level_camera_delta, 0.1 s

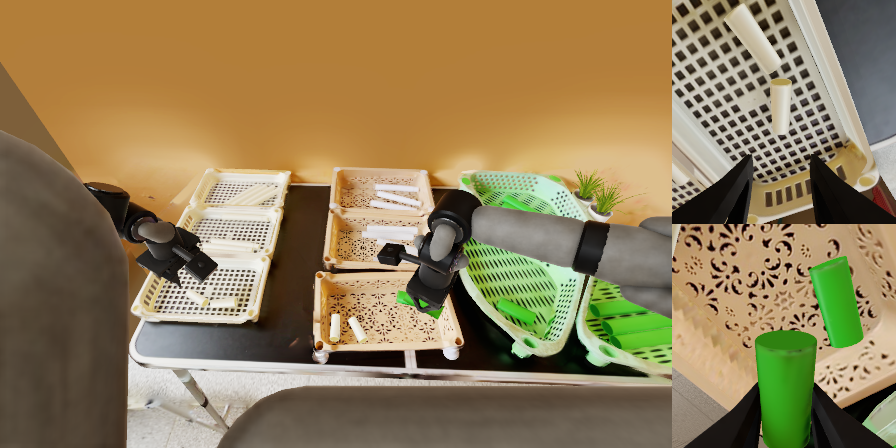R 178 584 350, 0 100 -1, 57 1 82, 29. L -319 577 408, 0 100 0, -50 0 -87, 36. Base. Camera 677, 0 72 70, 100 0 0

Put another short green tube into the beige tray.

R496510489497500500495 L498504500500500500501 B500500500
